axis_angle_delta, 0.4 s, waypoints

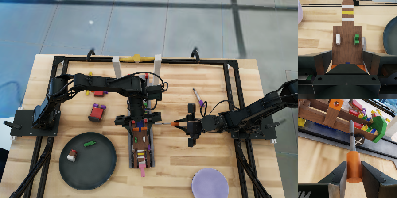R -7 -142 86, 19 87 -45, 91 2 42, 17. L -72 20 139, -72 -12 -68, -9 99 -9, 59. Camera -307 -1 1037, 40 -1 -92, 1 -100 2

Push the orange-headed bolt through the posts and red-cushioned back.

right position: -1.9 0.6 0.6; rotation: 0.02 -0.79 0.61 3.6; gripper: 0.0
left position: 0.0 0.0 0.0; rotation: -0.38 -0.76 -0.53 0.4; gripper: 1.7
